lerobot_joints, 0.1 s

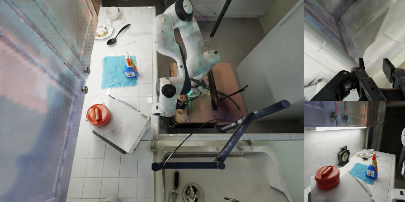R joints -60 54 107 -153 -55 128 46, 232 351 85, -6 24 -97, -72 67 21, 36. Camera 340 547 990, -1 -37 -93, -100 4 0
{"j1.pos": -60.0, "j2.pos": 54.4, "j3.pos": 107.3, "j4.pos": -153.2, "j5.pos": -55.3, "j6.pos": 128.1, "j7.pos": 46.1, "grip.pos": 40}

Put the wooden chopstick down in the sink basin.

{"j1.pos": -74.3, "j2.pos": 61.0, "j3.pos": 115.7, "j4.pos": -157.4, "j5.pos": -51.7, "j6.pos": 117.6, "j7.pos": 42.2, "grip.pos": 40}
